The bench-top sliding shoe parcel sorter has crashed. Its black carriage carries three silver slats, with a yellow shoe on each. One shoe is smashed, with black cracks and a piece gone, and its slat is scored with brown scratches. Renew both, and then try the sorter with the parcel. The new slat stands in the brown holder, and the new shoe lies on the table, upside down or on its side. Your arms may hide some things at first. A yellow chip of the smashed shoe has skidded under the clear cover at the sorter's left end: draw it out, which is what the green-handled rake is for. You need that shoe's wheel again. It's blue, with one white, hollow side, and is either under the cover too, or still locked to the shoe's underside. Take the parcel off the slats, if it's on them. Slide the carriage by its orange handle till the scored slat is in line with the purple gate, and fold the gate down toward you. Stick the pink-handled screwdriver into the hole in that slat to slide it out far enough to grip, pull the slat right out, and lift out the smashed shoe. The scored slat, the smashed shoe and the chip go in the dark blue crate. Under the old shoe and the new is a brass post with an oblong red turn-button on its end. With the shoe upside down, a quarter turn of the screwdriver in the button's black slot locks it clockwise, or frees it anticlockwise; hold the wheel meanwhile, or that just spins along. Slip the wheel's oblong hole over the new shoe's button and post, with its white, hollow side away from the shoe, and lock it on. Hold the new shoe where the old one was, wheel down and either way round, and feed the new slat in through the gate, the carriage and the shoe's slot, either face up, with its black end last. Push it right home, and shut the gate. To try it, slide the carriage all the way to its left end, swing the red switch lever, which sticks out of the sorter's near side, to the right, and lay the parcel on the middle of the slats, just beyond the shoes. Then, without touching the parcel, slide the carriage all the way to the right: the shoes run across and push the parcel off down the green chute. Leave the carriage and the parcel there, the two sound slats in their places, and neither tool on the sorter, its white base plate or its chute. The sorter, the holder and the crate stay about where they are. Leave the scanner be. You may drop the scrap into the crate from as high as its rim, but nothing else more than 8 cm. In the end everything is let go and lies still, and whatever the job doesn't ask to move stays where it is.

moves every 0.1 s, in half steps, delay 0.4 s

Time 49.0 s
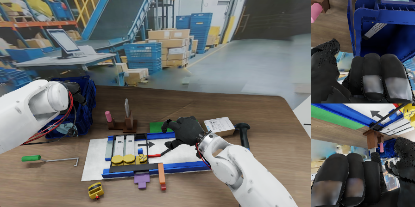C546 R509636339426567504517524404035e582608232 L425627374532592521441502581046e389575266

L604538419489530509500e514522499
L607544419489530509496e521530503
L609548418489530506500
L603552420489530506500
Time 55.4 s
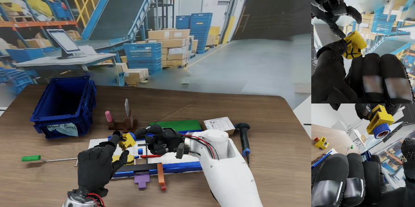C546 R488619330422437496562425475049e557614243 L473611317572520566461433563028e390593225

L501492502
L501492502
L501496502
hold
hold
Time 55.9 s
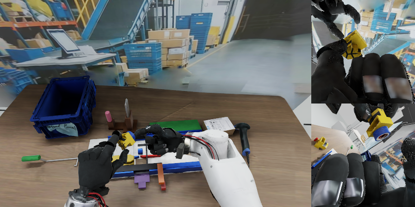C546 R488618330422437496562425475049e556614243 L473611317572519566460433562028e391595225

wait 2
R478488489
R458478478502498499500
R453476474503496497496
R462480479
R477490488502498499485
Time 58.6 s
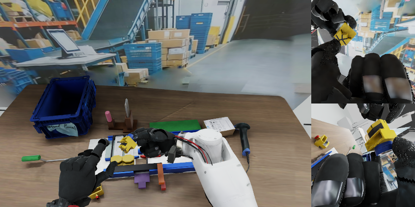C546 R482618323414455477551426455031e559614239 L462615308569537562483425564046e380579224

R526528481559494467490 L474550485498516567506
R524526482560496466490 L473550486499514565500
R525526480560496469490 L473550486499514565500
R523526478560494469490 L474550485499514565500
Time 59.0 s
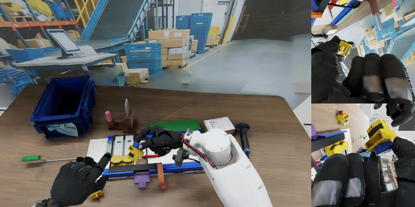C546 R487623321408486463537440429031e567613236 L458625305552565555523427564050e374567227

R523528478559494467490 L476548486499516565500
R519524479554496471490 L477548485498516564505
R517522480548496473490e540480467 L476546486499514565505
R512516483533496483490e532484479 L481542487499512558500
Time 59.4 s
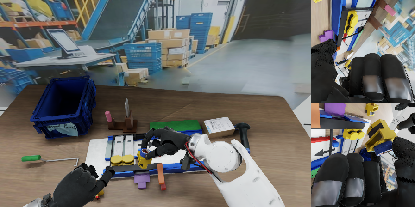C546 R493630318412532465527474407031e576610229 L452638302517585551566452558052e371558230

R507510486518496490490 L488536489500512550500
R502504493509498495490 L492526494501508533500
R500500497 L496516495500504518500
L497508497499502508500
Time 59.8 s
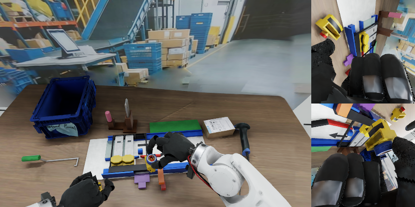C546 R496634315419554476527498404031e581608224 L447647299485586549584485552056e371558231

hold
hold
hold
hold
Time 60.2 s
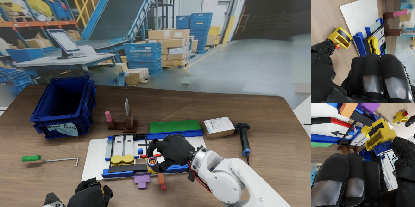C546 R496634314420556477528501404031e583607223 L446651298473582550588500548056e372562231

hold
L496520508
L490540516
L484552521
L484556521
L487544519
L490534513
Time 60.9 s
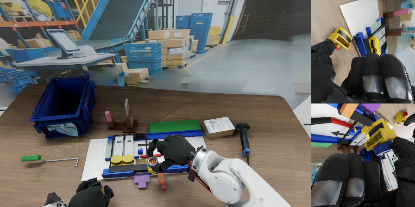C546 R497635314420556477528501404031e583607223 L446655299473582551588499548056e373565231

L495516509500500500484
L497506503498500501484
L500502500500500500481
L500502500500500500488
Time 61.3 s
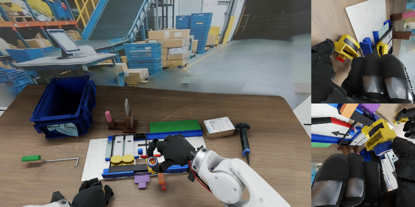C546 R497635314420556478528501404031e583607223 L443664303473582551588499548056e374570231

L499502498500500500489
L499502498498500501490
L499502498500500500490
hold
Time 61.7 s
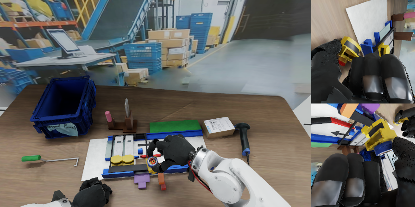C546 R497635314420556478528501404031e583607223 L443664304473582551588499548042e375571231

hold
hold
hold
L503472495
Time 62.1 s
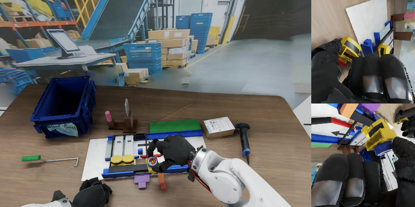C546 R497635314420556477528501404031e583607223 L443664304473582551588499548042e375571231

L507442489
L512448495494490487490
L516470497490480472490
L516484500485470460490
L514490499482464453490
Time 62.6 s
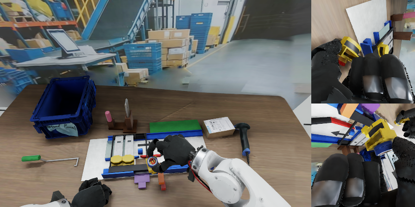C546 R497635314420556477528501404031e583607223 L444658302474583549587499549042e374568231

L514494501482462450490
L516500500479462450490
L520502502479462450490
L521500503482462450490
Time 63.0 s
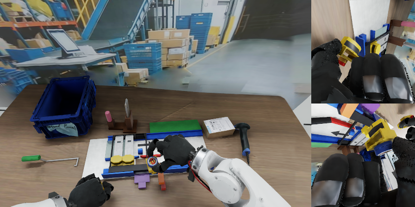C546 R497635314420556477528501404031e583607223 L447655301492594533570481569042e373566230

L521502501481460448490
L522504498479460450490
L522504498479462450490
L523502499481462448490
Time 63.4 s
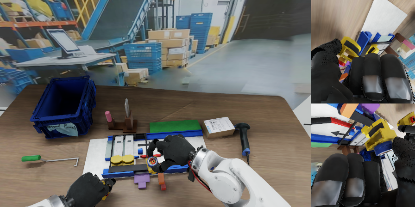C546 R497635314420556477528501404031e583607223 L451655301521596520538473589042e374569228

L521504501481462448490
L522506498481462448490
L517506499480462451490
L517508499480464451490
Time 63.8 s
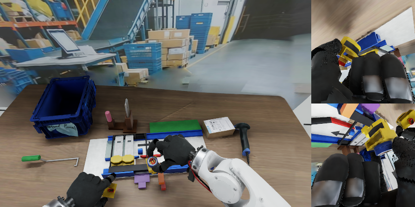C546 R497635314420556477528501404031e583607223 L456656301551584517501480598042e377575224

L516516500485472463490e532538463
L514524499490480475490e533538470
L508536501494490487490
L503546503
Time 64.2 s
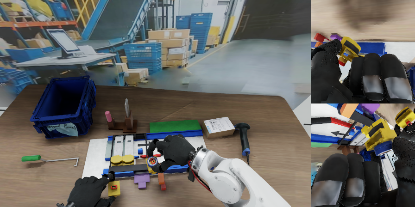C546 R497635314420556477528501404031e583607223 L459657300572566522473497596042e381581220

L499536506
L499520506
L499506506
L501500504
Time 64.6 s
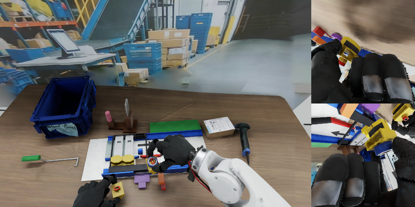C546 R497635314420556477528501404031e583607223 L461665300577559524466506594042e386588216

hold
hold
hold
hold
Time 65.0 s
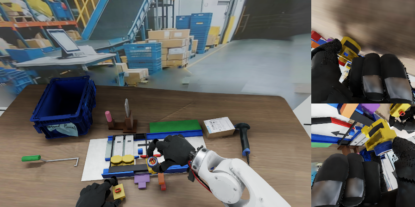C546 R497635314420556477528501404031e583607223 L461667300577559525466505594042e388590216

L497502503501500502514
L496506501
L494508499500500500506
L496506498
L481476495
L465446490
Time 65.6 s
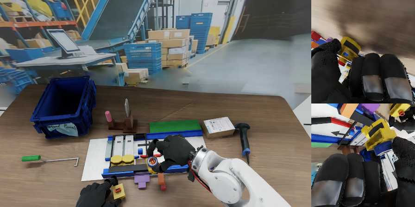C546 R497635314420556477528501404031e583607223 L461668300576560525466505594049e388590216

L464440507501506504500
L469450523502512509500
L476456569507524518500
L481460606510534525500
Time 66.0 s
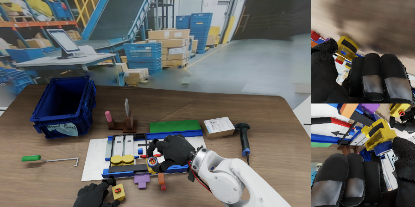C546 R497635314420556477528501404031e583607223 L457663299577559525466505594050e385586217

R470490514 L479456634514538530500
R439480527 L477456638513540531500
R400470536 L477452641514540530494
R378472538500496500490 L479452644514538530494
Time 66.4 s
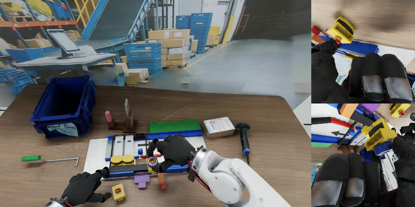C546 R496635315421557477528501404031e580608225 L453655313571569511486499599050e380580225

R365480526 L481454643513538528500
R366488517 L482452645513538528500
R366506494498496501490 L481452643511538529500
R367518480 L484450643513538528500
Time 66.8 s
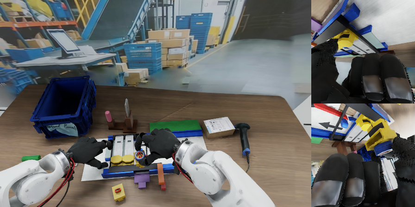C546 R479631320421557477528500404031e571611232 L449650335557582498514493599046e382581240

R373534462498496501490 L486456628512534524500
R378542450 L489458613509528521500
R389552438499496498490 L493470579506518516500
R395558429 L496476552504510507500
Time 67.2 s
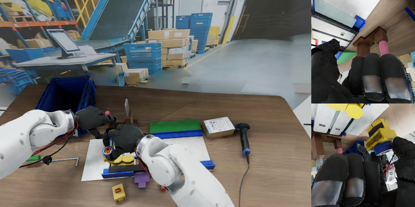C546 R449632320421557476530501405031e552614240 L445642364533594490548493587046e395581265

R417560437 L498490523501506504500
R435560447497496500490 L498496507
R465562470e478494508
R482564484 Le493486504
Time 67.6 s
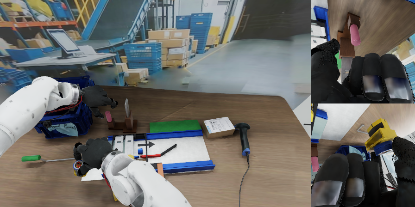C546 R430641311422557475531502405031e541614239 L444637378523597490559495580046e406576281

R496554498 Le493484504
R496538498 L494500499
R498518501
R498504501
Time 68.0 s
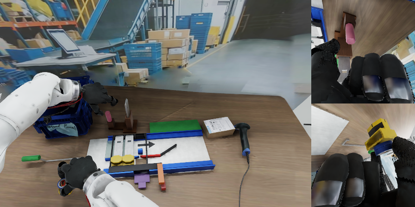C546 R421653304422557474532501405031e534613239 L444637379523597489560494580046e408574284

R497496503
R497496503
R497496503
hold
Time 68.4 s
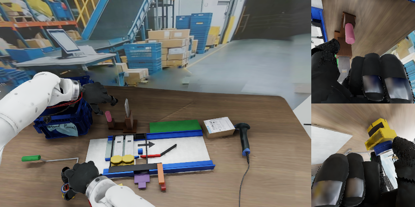C546 R421658303422557473533501406031e533613240 L443637378522597489560496580046e407573284

hold
hold
R501508502 L502526499502498499491
R501516502 L503552497500496500491
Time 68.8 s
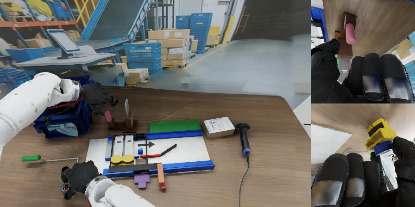C546 R421658303422557473533501406031e533612240 L443637379522597489560495580046e407573284

R501514502 L504562492496496501495
R501510502 L505548493
L502528496500498500481
L500514497498498501482
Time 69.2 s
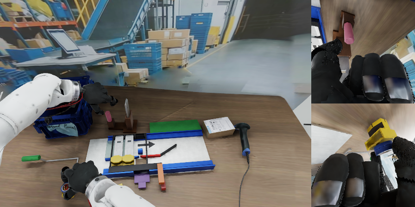C546 R421659303422557473533501405031e533612240 L443641379522597491559494581037e408573284

L500506497498500501479
L500504497498500501484
L500504497498500501485
L500504497500500500485
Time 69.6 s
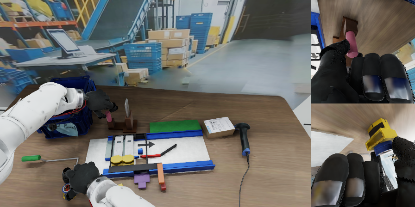C546 R421660303422557473533501406031e532612241 L444646379523597491557494582018e412575285

L499504498
L499504498e501492504
L499504498e501492504
L497504497
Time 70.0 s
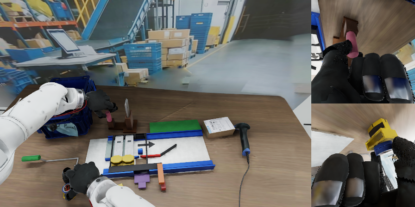C546 R421660303422557473533501405031e532612241 L444646379523597491557495582017e412575285

L496504498
L497504497
L497504497
L499502498
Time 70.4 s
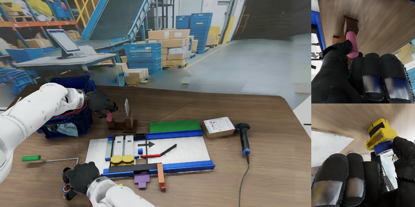C546 R421660304422557473533501405031e532612241 L444646379523597491558494581017e411575285

hold
hold
hold
L499482498
